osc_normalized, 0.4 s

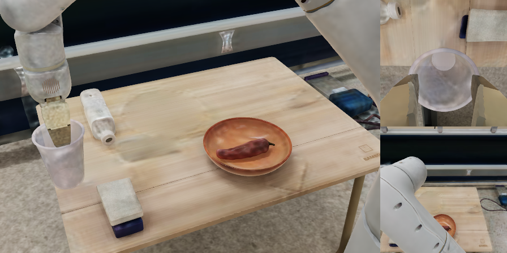R 509 408 158, 0 0 -100, -100 0 0, 79. Camera -232 442 665, 75 -33 -58, -40 -92 0

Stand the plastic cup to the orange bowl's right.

[0.004, -0.006, 0.003, 0.000, 0.000, 0.000, -0.16]
